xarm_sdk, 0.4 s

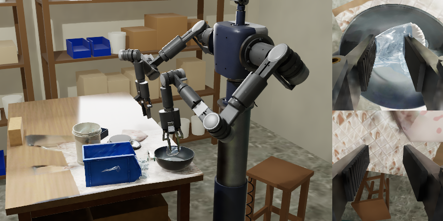R 403 -229 154, -15 -1 -99, 18 -98 -2, 38. L 384 139 114, -13 5 -99, 94 -32 -14, 29. Camera 973 1687 908, -31 -89 -34, -94 33 0
right.set_servo_cartesian([403.4, -229.2, 154.0, -179.0, 8.3, 10.8])
right.set_gripper_position(428)
left.set_servo_cartesian([383.5, 138.9, 114.4, -172.1, -0.5, 70.9])
left.set_gripper_position(332)

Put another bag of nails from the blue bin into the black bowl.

right.set_servo_cartesian([403.7, -229.2, 154.1, -179.1, 8.3, 10.8])
right.set_gripper_position(449)
left.set_servo_cartesian([381.7, 134.3, 103.0, -172.2, -0.4, 71.2])
left.set_gripper_position(290)
